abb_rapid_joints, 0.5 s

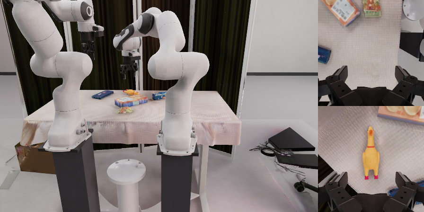R joints 16 49 17 -70 -14 117 117, 674 92 133, 0 0 -100, -78 63 0, 85. L joints 0 -42 -1 -154 0 113 45, 327 245 307, 1 1 -100, -100 0 -1, 85. Camera -959 -228 510, 94 6 -34, 6 -100 0
T_ROB_R: MoveAbsJ [15.6,48.8,16.5,-70.0,-13.8,117.1,117.2], vmax, fine, tool0;
T_ROB_R: g_MoveTo 84.6;
T_ROB_L: MoveAbsJ [0.1,-41.6,-0.9,-153.9,-0.4,112.6,44.7], vmax, fine, tool0;
T_ROB_L: g_MoveTo 84.9;

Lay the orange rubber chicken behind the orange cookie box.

T_ROB_R: MoveAbsJ [15.5,48.4,16.6,-70.5,-13.8,117.1,117.2], vmax, fine, tool0;
T_ROB_R: g_MoveTo 85.0;
